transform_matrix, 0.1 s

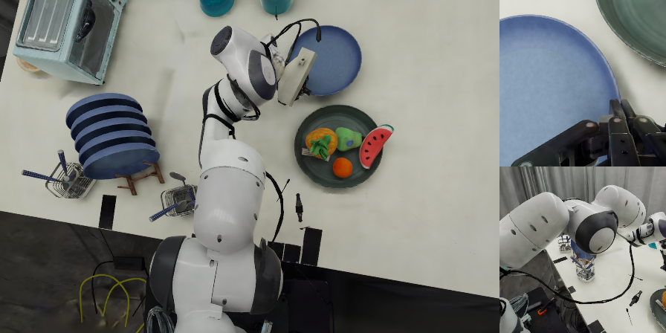R 751 -245 58, -5 -55 -84, -82 49 -28, 4. Camera 421 -205 926, 13 15 -98, -2 -99 -15
matrix: -0.566 -0.823 -0.046 0.751 -0.677 0.495 -0.545 -0.245 0.472 -0.278 -0.837 0.058; gripper: 0.004

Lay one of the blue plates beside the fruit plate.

matrix: -0.544 -0.836 -0.072 0.744 -0.683 0.491 -0.541 -0.252 0.487 -0.245 -0.838 0.032; gripper: 0.000
